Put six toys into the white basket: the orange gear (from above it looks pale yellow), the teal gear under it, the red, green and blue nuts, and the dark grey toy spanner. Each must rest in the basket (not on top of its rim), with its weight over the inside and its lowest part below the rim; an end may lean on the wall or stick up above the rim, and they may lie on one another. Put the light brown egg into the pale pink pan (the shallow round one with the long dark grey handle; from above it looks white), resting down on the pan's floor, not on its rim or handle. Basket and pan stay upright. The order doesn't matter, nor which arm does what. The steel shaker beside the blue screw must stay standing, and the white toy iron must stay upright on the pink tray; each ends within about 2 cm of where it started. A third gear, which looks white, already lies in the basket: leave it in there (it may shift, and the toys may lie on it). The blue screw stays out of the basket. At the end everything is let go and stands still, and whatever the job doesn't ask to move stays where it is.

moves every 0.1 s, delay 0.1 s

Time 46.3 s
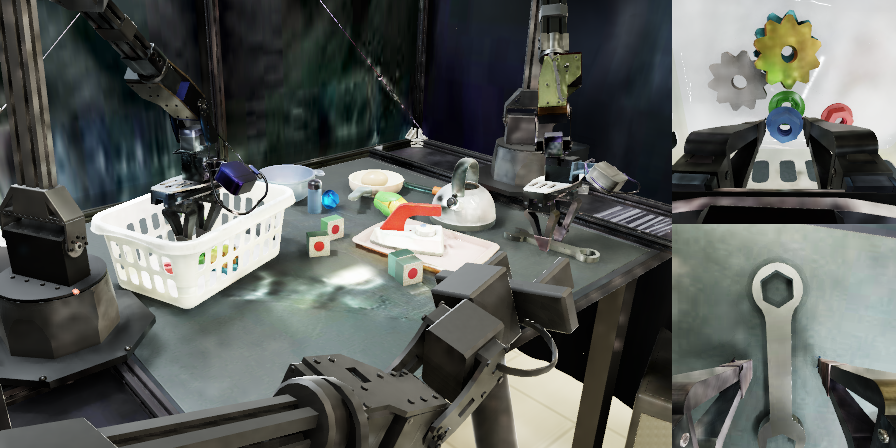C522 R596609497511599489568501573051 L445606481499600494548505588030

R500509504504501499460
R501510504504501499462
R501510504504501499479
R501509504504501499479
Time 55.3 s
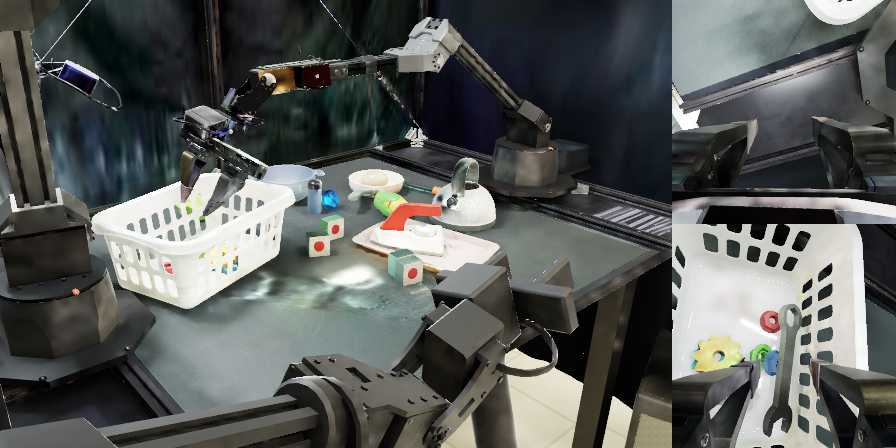C522 R448585484453582468585532457037 L392568464496600501465498594046

R526448518501500499500
R527459517502501497500
R522474515502501497500
R518483511501500497500
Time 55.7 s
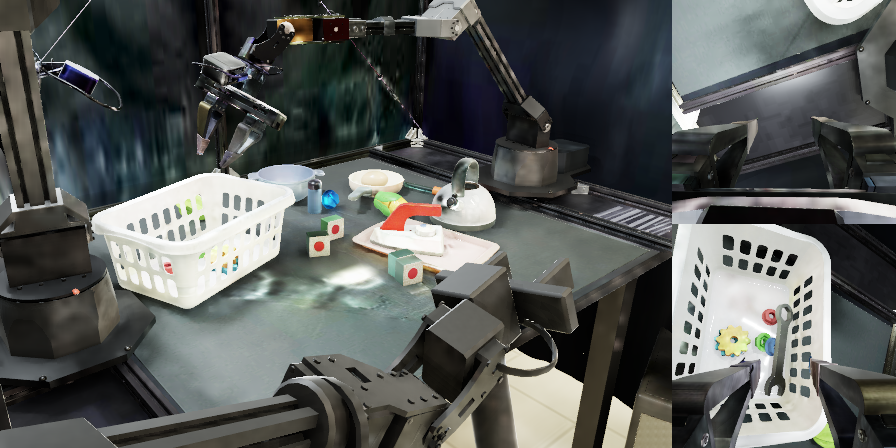C522 R455569488453583468585531457037 L392568464497600501465498594046

R510495505
R504505501501500498500
R501507501
R502506501
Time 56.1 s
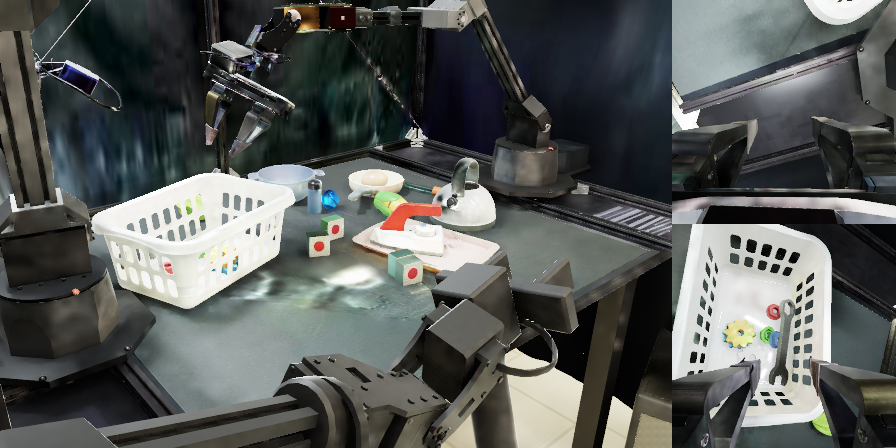C522 R458565490455584469585530457037 L392568464497600501465498594046

R501506501
R501506501
R501506500
R501506500
R501506500
R501505500
R501504500
R501503500
R501502500
R501502500
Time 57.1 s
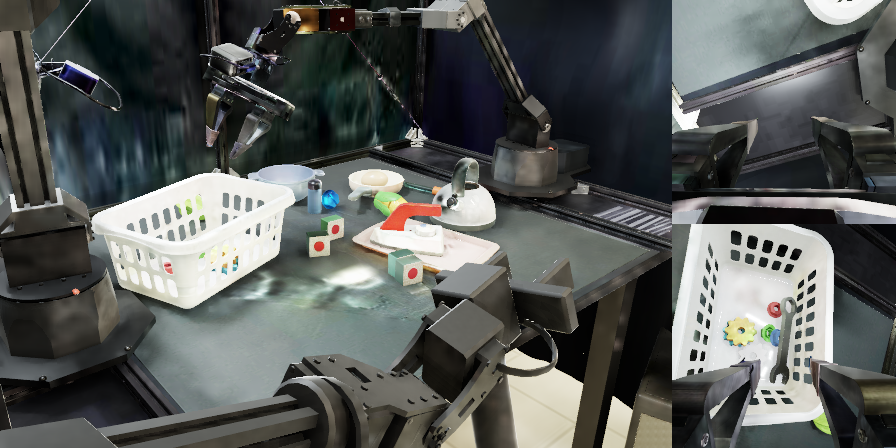C522 R458566490455584470585530458037 L392568464497600501465498594046

R501502500
R501502500
R501502500
R501502500
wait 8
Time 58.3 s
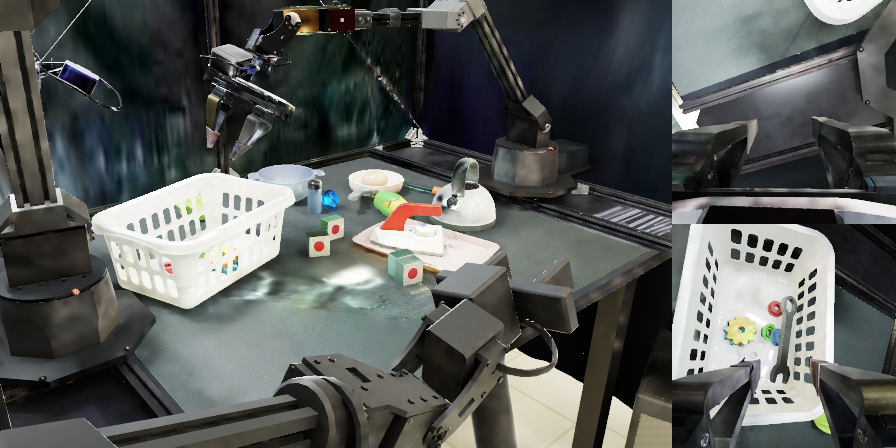C522 R458567491456584470586530458037 L392568464497600501465498594046

hold
hold
hold
hold
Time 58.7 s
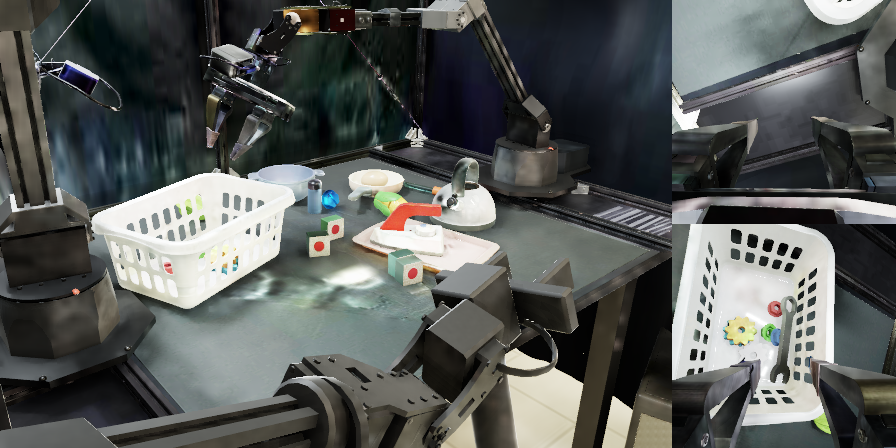C522 R458567491456584470586530458037 L392568464497600501465498594046

hold
hold
hold
hold
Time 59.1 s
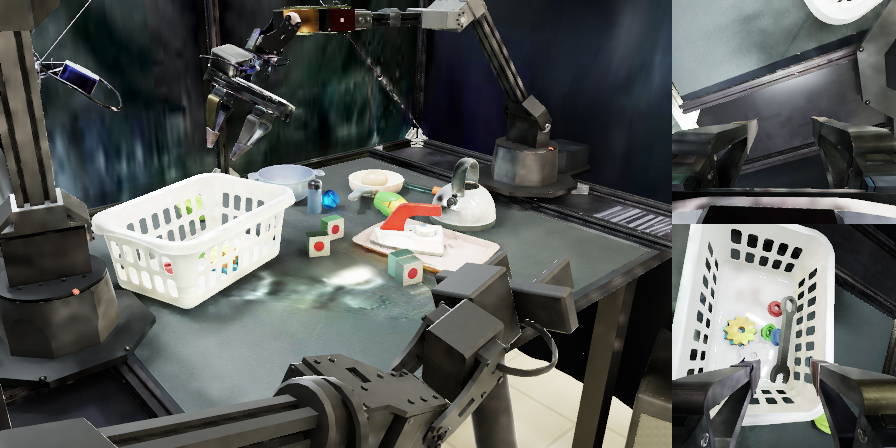C522 R458567491456584470586530458037 L392568464497600501465498594046

done
